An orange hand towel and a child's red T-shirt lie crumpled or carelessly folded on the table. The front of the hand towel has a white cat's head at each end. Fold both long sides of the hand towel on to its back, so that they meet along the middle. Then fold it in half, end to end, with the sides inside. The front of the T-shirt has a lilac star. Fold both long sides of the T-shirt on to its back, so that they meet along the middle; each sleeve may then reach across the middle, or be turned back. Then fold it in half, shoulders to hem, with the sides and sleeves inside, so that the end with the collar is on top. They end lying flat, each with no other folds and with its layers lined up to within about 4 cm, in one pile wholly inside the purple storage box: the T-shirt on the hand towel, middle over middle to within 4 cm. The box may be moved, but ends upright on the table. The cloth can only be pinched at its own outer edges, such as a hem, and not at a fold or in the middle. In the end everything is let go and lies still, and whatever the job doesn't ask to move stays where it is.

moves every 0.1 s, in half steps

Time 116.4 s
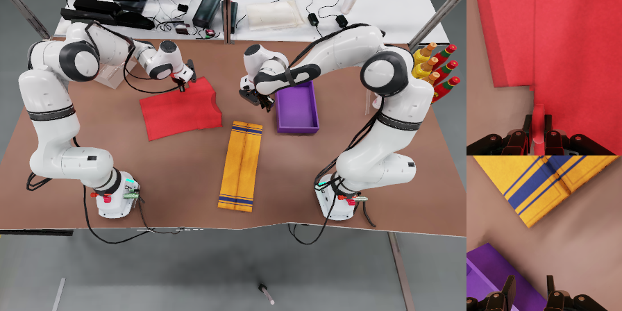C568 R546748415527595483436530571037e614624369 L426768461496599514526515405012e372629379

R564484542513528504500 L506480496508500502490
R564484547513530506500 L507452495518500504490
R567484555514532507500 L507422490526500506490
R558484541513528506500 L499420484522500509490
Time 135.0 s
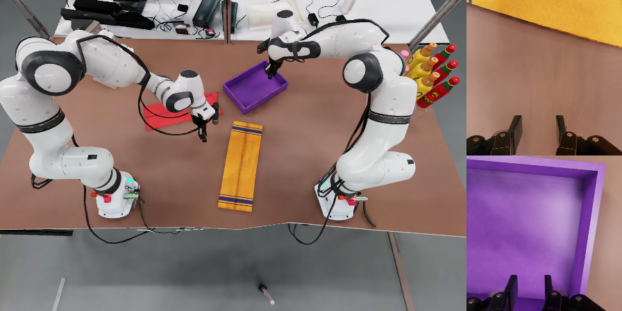C568 R557750469500600497573502568033e614636379 L466754372508595470503469405036e378612358

R476478426503478504500 L494494435520498510500
R475480423503478504500 L496494436521498508500
R471480417501474503500 L500496427523500507500
R478482431501480503500 L493496441522500506500
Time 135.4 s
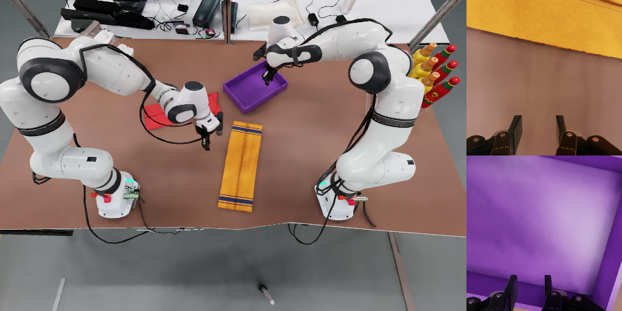C568 R552749458499600496565504576033e615630375 L470754361507596474501473404036e382610353

R476480431502480501500 L493496441522500506500
R472478429503478504500 L495496442523500507500
R468478420503476504500 L500496436523500507500
R474480434503480504500 L495498451523500507500
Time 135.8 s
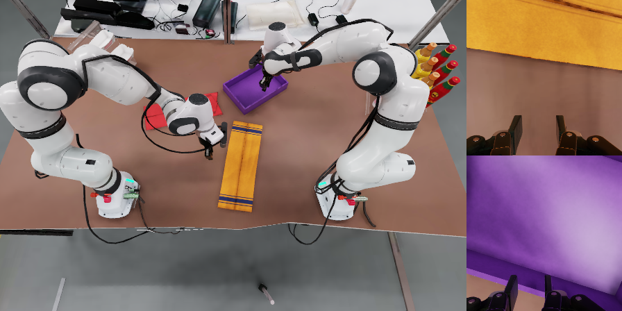C568 R546748447500600494556505583033e614626371 L474753349505597477500477403036e386608348

R475478432503480504500 L498498450524502505500
R474478430503478504500 L499498451525502503500
R469478423503476504500 L503498444527502504500
R475480437503480504500 L498500459525500503500
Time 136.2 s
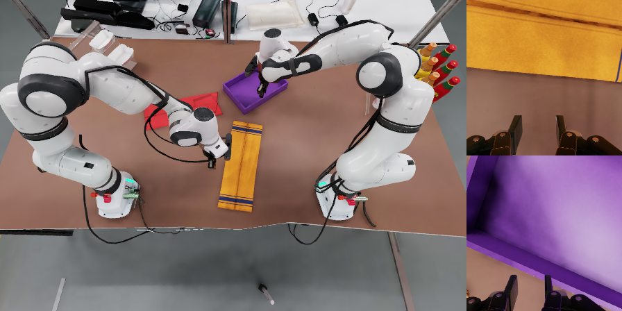C568 R542747436500600494547506588033e613622367 L478753337504598483497483402036e390608344

R474478434503480504500 L500498458525500503500
R471476432503478504500 L505496458526502501500
R466476423502476505500 L513494451526502501500
R472478438502482505500 L510492465522500500500
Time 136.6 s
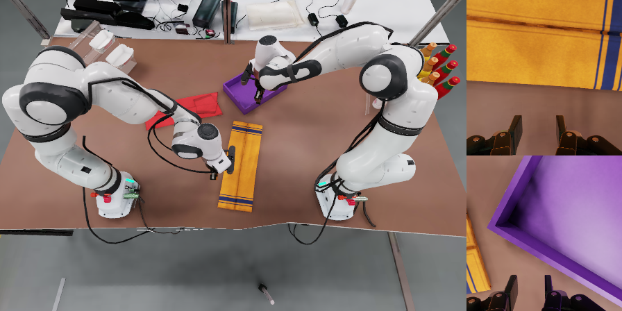C568 R537746427500600493537506593033e613619364 L480754327502599488495488401036e394608340

R471478435502482505500 L517490461522500500500
R471478435502480505500 L520490459522502500500
R465478425502476505500e486468451 L524492450522502500500
R472478440503482504500e489470455 L517494460520502501500
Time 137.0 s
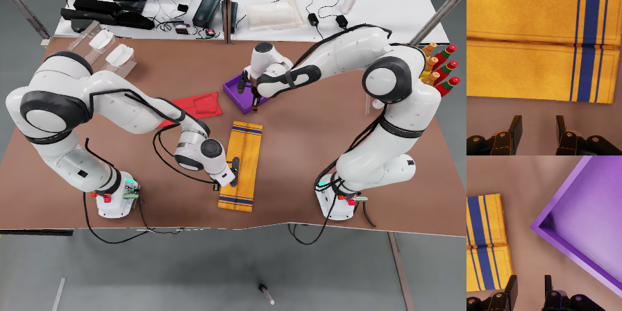C568 R532746415500600491526508596033e611616360 L485753315503600495492496400036e398608335

R474498448503484504500 L520496454520502501500
R476516453505484504500 L524498451520502501500
R473534451505484504500 L530500443520502501500
R475530464503486504500 L525504452515500501500
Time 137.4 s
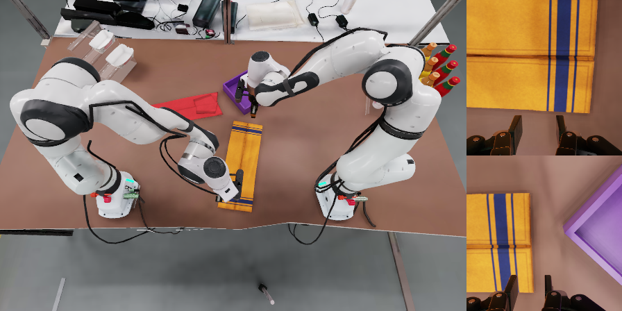C568 R529749406500600491518509598033e610615358 L489752305503600503489503401036e401609331

R482534482505490503500 L529508450514500503500
R487536505505494503500 L531512446514500503500
R488542516505498503500 L534512443515502501500
R489540519 L531512450513502500500
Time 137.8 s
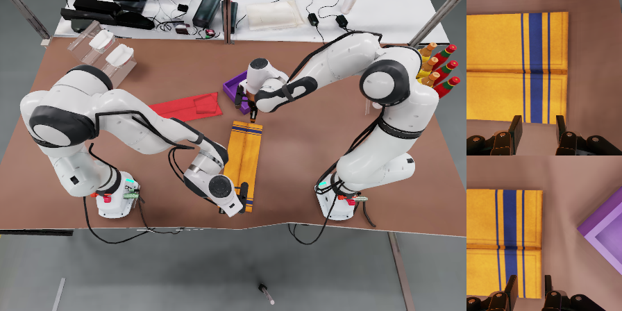C568 R529754403500600491515509598033e608616359 L493752295502600507486508401036e407611328

R485540517 L526526464512500499500
R483534516 L519536483511498501500
R481528515505502503500 L516542494509498500500
R481524515505502503500 L512542497509498500500
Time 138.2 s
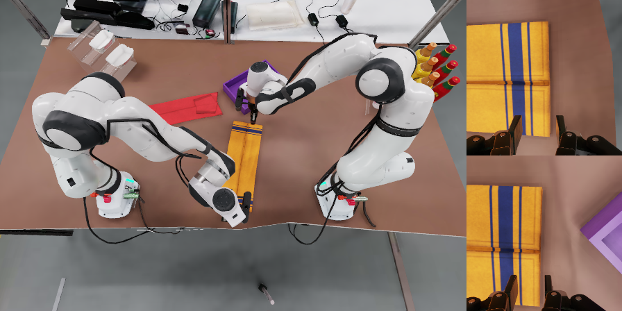C568 R529758403500599490514510599033e608619361 L495756289502600510485510402036e412615327

R481520517505502503500 L512536499509498500500
R481516517506502501500 L511530501507498499500
R481516517506504501500 L511524501508498497500
R480514519508504502500 L510520503508498497500
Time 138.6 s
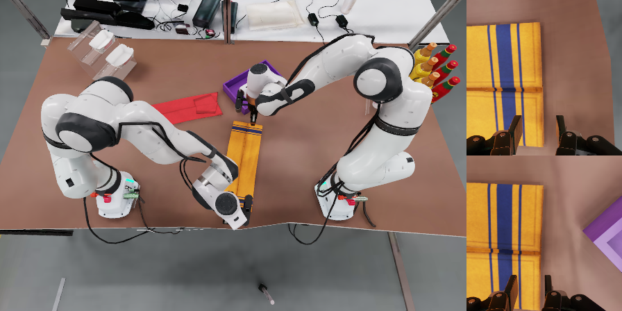C568 R529761402500599490513510599033e607620363 L496760287501599510485510402036e416618327

R480514519507504503500 L509518504510498498500
R481514520505504503500 L509518504510498498500
R482512518505504503500 L508514506508498497500
R482508518506504501500 L506510510508498497500
